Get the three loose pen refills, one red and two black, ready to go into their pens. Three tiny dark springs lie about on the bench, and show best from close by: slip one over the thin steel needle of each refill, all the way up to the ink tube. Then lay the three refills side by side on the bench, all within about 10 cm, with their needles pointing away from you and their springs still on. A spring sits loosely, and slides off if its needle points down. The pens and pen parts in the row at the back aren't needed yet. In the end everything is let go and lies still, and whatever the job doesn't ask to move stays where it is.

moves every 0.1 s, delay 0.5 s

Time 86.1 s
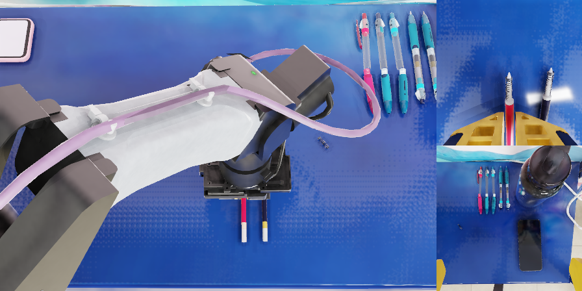C568 R568603317501588547600500499093 L501678306500600500600500498004

hold
hold
hold
hold
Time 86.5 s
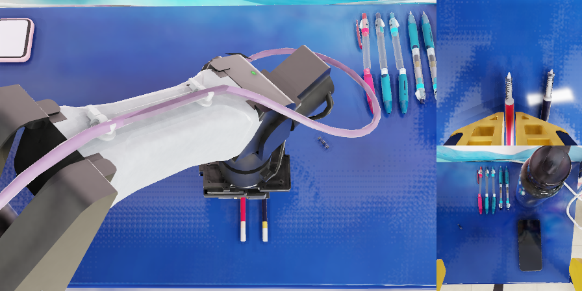C568 R568603317501588547600500499093 L501678307500600501600500498004

L500502499
L500504499498500500496
L500505499
L500505499
L500505499497500500514
L501505498497500500510
L501505498497500500507
L502505497
L502505497
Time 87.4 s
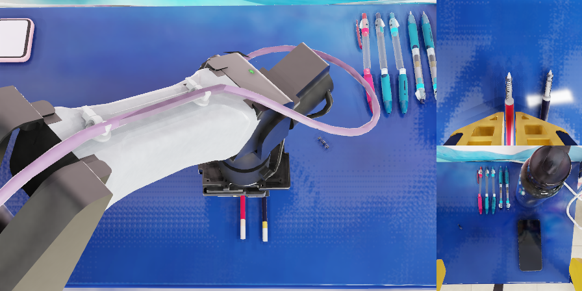C568 R568603317501588547600500499093 L501677307500600502600500498004

L501505498
L501504498
L501502499
L502496500
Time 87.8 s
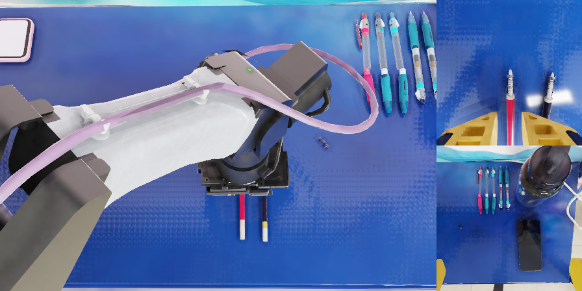C568 R568603317501588547600500499093 L501677307500600502600500499014

L501492501
L500487500
L497484499500501501500
L488477502500508501500
